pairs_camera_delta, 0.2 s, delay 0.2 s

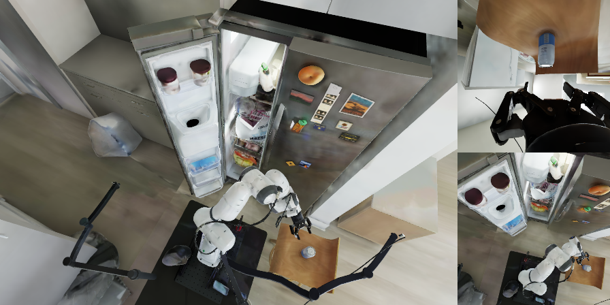R 499 552 1439, 36 93 -8, 90 -32 29, 88. Camera 2299, 0 -53 -85

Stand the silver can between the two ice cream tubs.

position x=+10 y=+14 z=+13 rotation rx=+1.0 ry=+0.2 rz=-0.8
